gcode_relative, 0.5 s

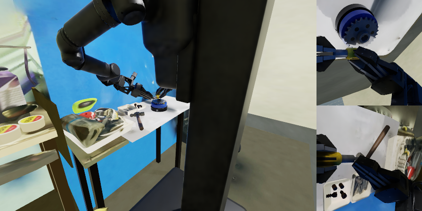R 218 -180 118, 21 70 -68, 96 -3 26, 26. L 234 -104 120, -52 -69 -50, -71 2 71, 7. Camera -402 537 393, 62 -70 -35, -75 -66 0

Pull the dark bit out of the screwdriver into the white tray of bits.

T1 G91 G1 X-0.3 Y0.4 Z0.2 A0.0 B0.0 C0.0 S0.0
T2 G91 G1 X0.7 Y18.7 Z-0.7 A0.0 B0.0 C0.0 S0.0
